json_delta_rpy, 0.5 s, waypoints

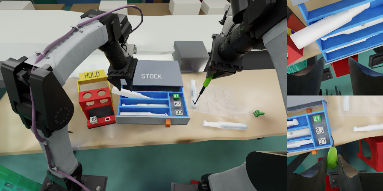R 294 -199 317, 53 0 -85, -11 -99 -7, 17. L 319 83 201, 12 -25 -96, -17 -96 23, 43. Camera -69 -6 628, 64 3 -77, 7 -100 2

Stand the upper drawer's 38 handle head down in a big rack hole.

{"right": {"position": {"x": 0.2, "y": 0.0, "z": 0.1}, "rotation": {"roll": -0.1, "pitch": 0.0, "yaw": 0.0}, "grip": 0.00}, "left": {"position": {"x": -1.3, "y": 9.5, "z": -3.5}, "rotation": {"roll": 3.3, "pitch": 2.7, "yaw": 40.0}}}
